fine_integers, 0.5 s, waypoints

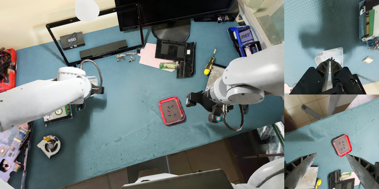R 243 -189 110, 0 21 -98, 31 93 20, 78. L 407 196 21, 28 -2 -96, 23 97 5, 1. Camera 110 29 824, 29 -4 -96, -15 -99 0
24321,-18894,10979,-4789,-30521,-3267,7814,40721,19557,2133,3439,28363,178,140

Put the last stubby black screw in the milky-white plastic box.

24328,-18896,10978,-4781,-30537,-3246,7840,39429,18510,4971,3566,28579,232,1498
